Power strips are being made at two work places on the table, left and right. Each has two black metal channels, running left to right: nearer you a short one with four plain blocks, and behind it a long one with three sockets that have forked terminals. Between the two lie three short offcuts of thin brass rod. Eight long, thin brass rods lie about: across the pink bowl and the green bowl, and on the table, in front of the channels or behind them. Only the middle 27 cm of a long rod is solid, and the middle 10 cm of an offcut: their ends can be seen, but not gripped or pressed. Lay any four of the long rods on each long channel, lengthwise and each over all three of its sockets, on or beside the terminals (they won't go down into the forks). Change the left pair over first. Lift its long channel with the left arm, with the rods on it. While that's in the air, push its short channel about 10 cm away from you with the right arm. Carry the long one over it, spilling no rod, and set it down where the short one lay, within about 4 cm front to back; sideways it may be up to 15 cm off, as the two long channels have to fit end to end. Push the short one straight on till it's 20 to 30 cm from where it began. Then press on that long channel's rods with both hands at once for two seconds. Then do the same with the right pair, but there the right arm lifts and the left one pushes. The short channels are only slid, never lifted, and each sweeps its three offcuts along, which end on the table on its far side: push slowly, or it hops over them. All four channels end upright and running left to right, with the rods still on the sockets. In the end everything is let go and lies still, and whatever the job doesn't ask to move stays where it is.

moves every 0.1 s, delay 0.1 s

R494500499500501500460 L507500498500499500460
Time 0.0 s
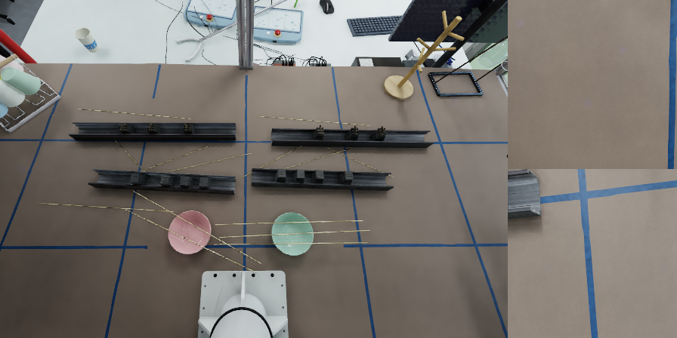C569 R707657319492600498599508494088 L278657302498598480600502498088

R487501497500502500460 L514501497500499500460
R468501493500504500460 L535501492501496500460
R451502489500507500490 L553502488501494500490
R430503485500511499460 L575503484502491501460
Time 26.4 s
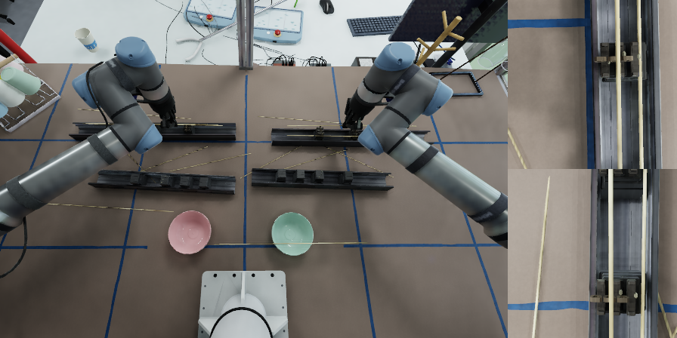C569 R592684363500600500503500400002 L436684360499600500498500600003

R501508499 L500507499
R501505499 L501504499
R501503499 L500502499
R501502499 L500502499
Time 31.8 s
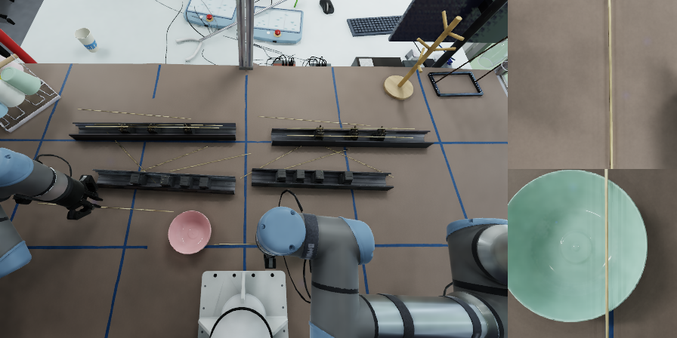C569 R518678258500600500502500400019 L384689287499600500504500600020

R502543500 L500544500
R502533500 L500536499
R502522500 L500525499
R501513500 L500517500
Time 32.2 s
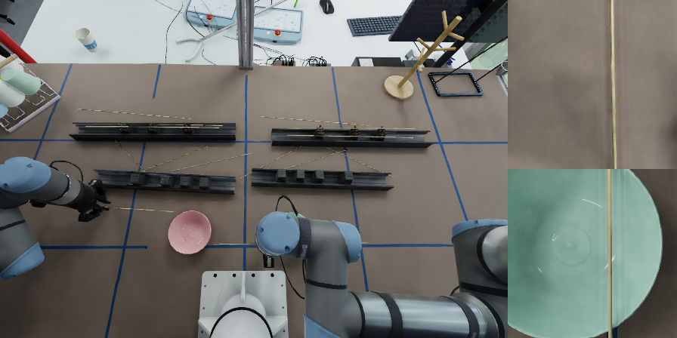C569 R518689258500600500502500400019 L384699287499600500505500600020

R501507499 L500511500
R501504499 L501506500
R501502499 L501504500
L500502500
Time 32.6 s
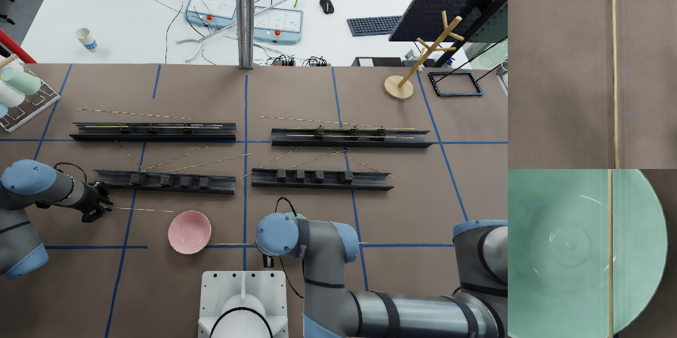C569 R518691258500600500502500400019 L384702287499600500505500600020

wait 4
L500501499
hold
hold
L500501500
hold
L500501500
L500502500
hold
hold
hold
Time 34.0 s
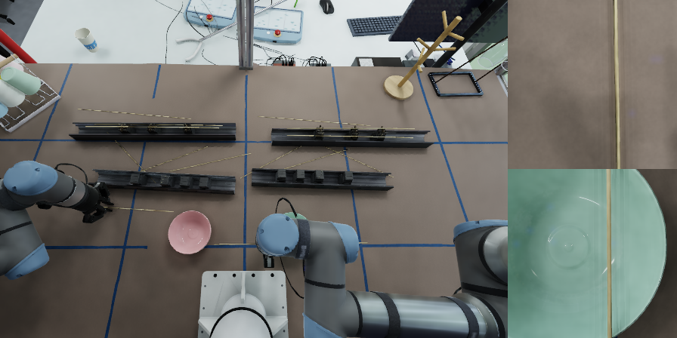C569 R519692258500600500502500400019 L384703287499600500505500600020

L501501500
L501501500
L500502500
hold
hold
L500502500
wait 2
L500501500
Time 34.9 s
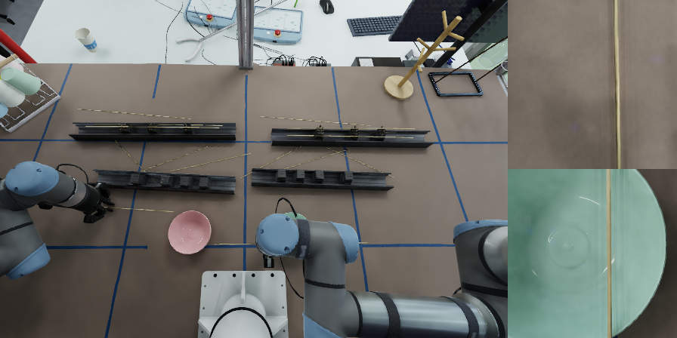C569 R519691258500600500502500400019 L384704287499600500505500600020

L500501500
hold
L500501500
L500501500
L500502500
L500500500
hold
L500499500
L499498500
hold
hold
hold
hold
hold
hold
hold
hold
L501501500
L501501499
L501502499
L501502500
L501502500
L500502500
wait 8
R500500500500500500481 L500500500500500500481
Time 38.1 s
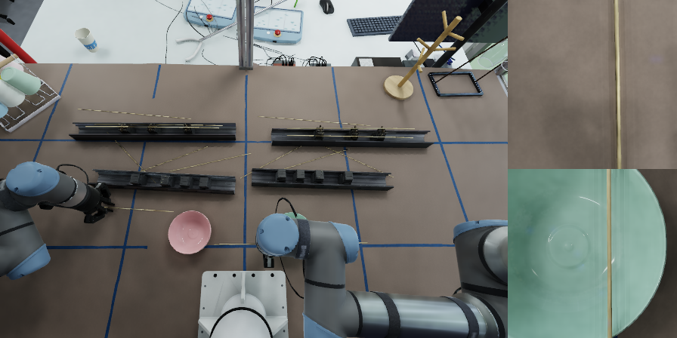C569 R519691258500600500502500400019 L384705287499600500505500600020

R500500500500500500481 L500499500500500500481
R500500500500500500481 L500499500500500500481
hold
R500493500500500500495 L500493500
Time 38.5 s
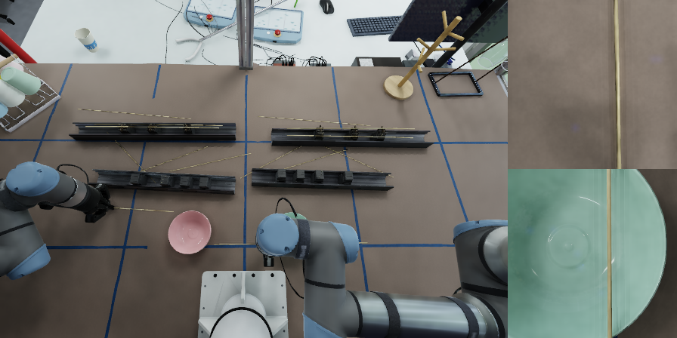C569 R519691258500600500502500400003 L384705287499600500505500600003

R500486500 L500488500
R500472500 L500472500
R500461500 L499459500
R500462500 L499452500
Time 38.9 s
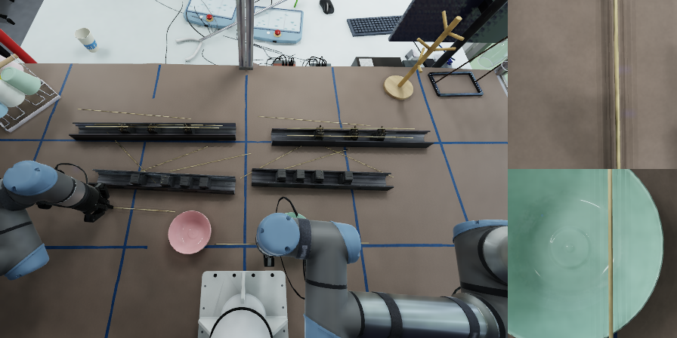C569 R519689258500600500502500400002 L384702287499600500505500600002

R500466500 L499450500
R500476500 L499458499
R500485500 L499467499
R499491500 L499478499
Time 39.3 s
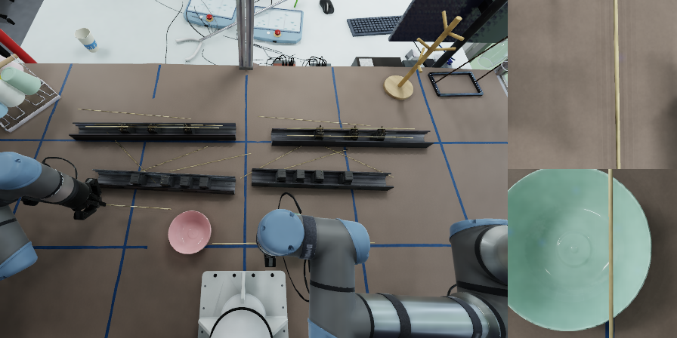C569 R519681258500600500502500400002 L384691287499600500505500600002

R499495500 L499487500
R499497500 L499493500
L499496500
L499498500
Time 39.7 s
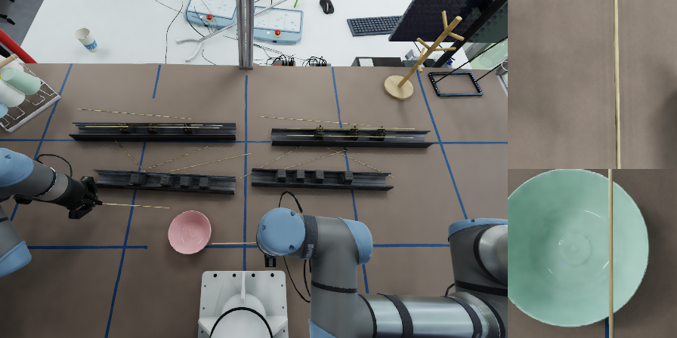C569 R519679258500600500502500400002 L384687287499600500505500600002

hold
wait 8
R505501506 L502495503
R508500512 L503490505
R518500529 L510479517
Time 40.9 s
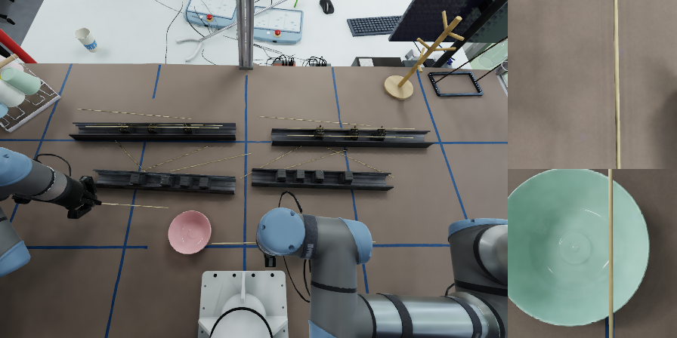C569 R519679259500600500502500400002 L384686287499600500505500600002

R527500545 L517471528
R538499564 L528473546500499499498
R546499578 L537478561
R552499588 L544486575500498499498
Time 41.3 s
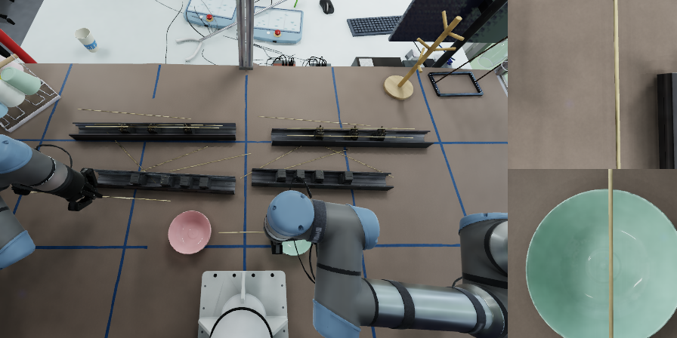C569 R524679268500600500502500400002 L388681293499600500505500600002

R556499593 L548492583500497500498
R558498596 L551495589500497500498
R559498597 L553497591500497500498
R559498598 L554497593500497500498
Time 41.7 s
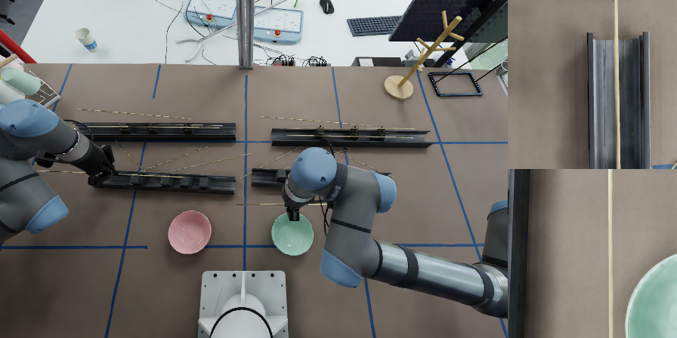C569 R537679290500600500502500400002 L398679312500600500503500600002

R559498598500501501498 L554498593500497500498
R560498598 L553498591500497500498
R560498598 L552498588
R560498599 L546501579
